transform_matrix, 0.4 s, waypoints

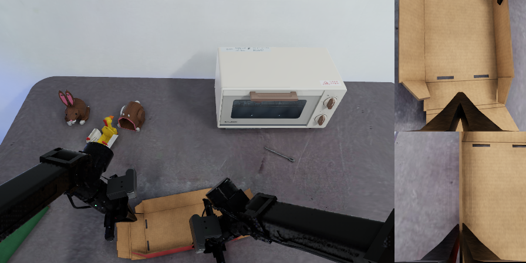R 201 -9 30, -8 58 -81, 98 18 3, 2. L 252 148 72, -12 -47 -87, -97 -14 20, 0. Camera 3 -5 739, 62 -1 -79, -1 -100 1
right matrix: -0.164 0.983 -0.084 0.201 0.794 0.182 0.581 -0.009 0.586 0.029 -0.810 0.030; gripper: 0.002
left matrix: 0.217 -0.969 -0.116 0.252 -0.870 -0.138 -0.473 0.148 0.442 0.203 -0.874 0.072; gripper: 0.000

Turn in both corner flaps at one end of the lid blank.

right matrix: -0.151 0.986 -0.063 0.205 0.809 0.160 0.565 -0.009 0.568 0.034 -0.823 0.029; gripper: 0.000
left matrix: 0.179 -0.984 -0.005 0.210 -0.884 -0.158 -0.439 0.145 0.431 0.083 -0.898 0.072
